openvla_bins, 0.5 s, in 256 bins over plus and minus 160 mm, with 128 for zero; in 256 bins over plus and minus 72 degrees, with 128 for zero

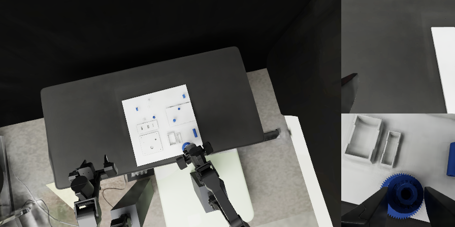R 99 183 1090, -26 -34 90, 88 -47 7, 29. L -327 203 916, -18 -64 75, 97 -24 3, 86. Camera 1203, 0 -14 -99

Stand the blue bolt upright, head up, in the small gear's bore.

128 126 115 128 128 128 93 128 128 128 128 128 128 255
